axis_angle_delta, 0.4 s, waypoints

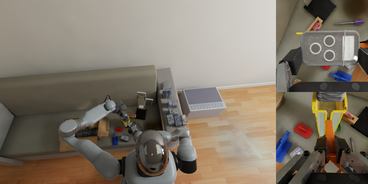R 403 120 177, 61 28 -74, 41 -91 0, 14. L 499 163 269, 15 -33 -93, -91 -42 0, 84. Camera -102 50 1534, 56 -3 -83, -9 -100 -3

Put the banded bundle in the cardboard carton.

right rotation: 0.24 0.92 -0.31 0.1; gripper: 0.0
left position: -0.5 7.0 2.7; rotation: 0.07 0.05 1.00 5.9; gripper: 4.3
